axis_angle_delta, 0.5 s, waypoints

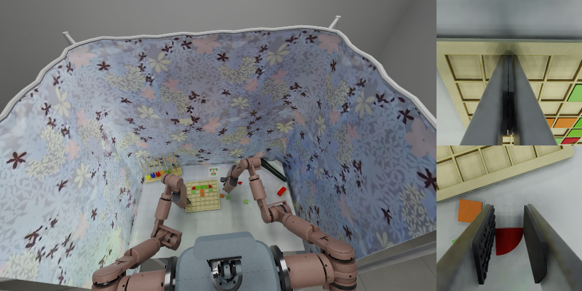R 544 -56 46, 12 30 -95, 95 -30 3, 23. L 475 191 21, 1 -21 -98, 100 0 1, 0. Camera -78 10 1220, 64 -4 -77, -9 -100 -3

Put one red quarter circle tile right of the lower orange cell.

right position: -3.4 11.2 0.5; rotation: 0.31 -0.16 0.94 14.4; gripper: 1.2
left position: -0.1 0.0 -0.1; rotation: 0.61 0.79 -0.04 0.4
